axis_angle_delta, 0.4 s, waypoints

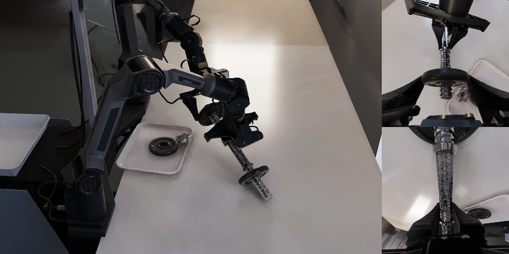R 344 -25 89, -6 43 -90, -85 -50 -18, 25. L 285 63 127, 29 -44 -85, -83 -56 0, 94. Camera 327 -1155 841, -7 84 -53, 100 8 0

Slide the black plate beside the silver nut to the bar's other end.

right position: 0.0 -0.2 -0.2; rotation: -0.72 0.08 0.69 0.9; gripper: 0.0
left position: -2.0 2.6 1.4; rotation: 0.07 0.80 0.59 0.7; gripper: 7.5
